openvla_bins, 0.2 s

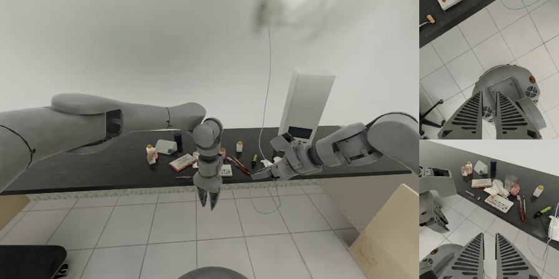R 185 137 659, -43 38 82, 77 -31 55, 25. L -5 264 683, -1 86 50, 89 23 -38, 29. Base. Camera 650, 1 -86 -50

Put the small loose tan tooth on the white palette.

128 128 128 128 128 128 53 128 128 128 128 128 128 61 136 128 128
